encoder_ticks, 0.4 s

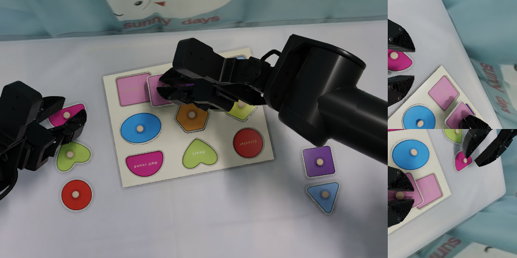R joints -26 -26 60 -87 -18 31 18, 406 45 55, 28 64 -72, 92 -40 0, 12. L joints 9 42 -19 -103 19 32 -19, 387 229 57, 49 -42 -76, -64 -76 0, 37. Camera 157 34 952, 18 -3 -98, -16 -99 0
1758,1757,2726,1063,1844,2397,2255,12,2150,2531,1829,876,2263,2414,1837,37

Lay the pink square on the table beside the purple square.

1822,1641,2697,970,1819,2369,2245,0,2152,2518,1807,850,2250,2432,1854,38
